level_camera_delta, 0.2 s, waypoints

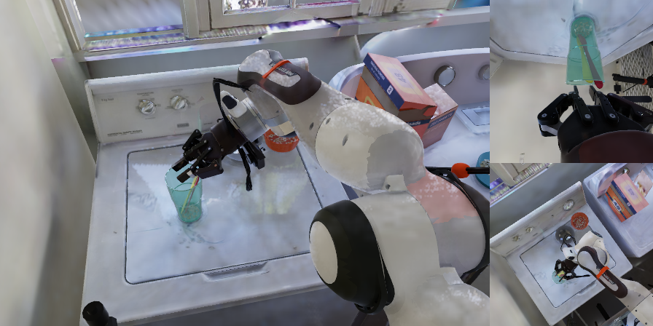R -149 640 573, -80 47 -37, 42 0 -91, 33. Camera 804, 0 73 68, 100 0 0

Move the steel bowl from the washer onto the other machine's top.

R515466510500500500501
